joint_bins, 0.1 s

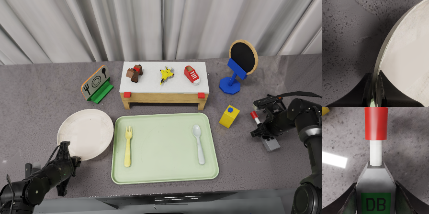R joints -18 87 -65 5 61 -39, 307 -380 54, 20 -1 -98, 30 -95 7, 38. L joints 5 43 -32 -12 49 -73, 203 274 80, 58 -9 -81, 81 -11 58, 4. Camera 4 -2 722, 53 0 -85, -2 -100 -1

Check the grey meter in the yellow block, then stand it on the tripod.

128 128 128 128 128 128 0 106 130 123 139 129 110 0
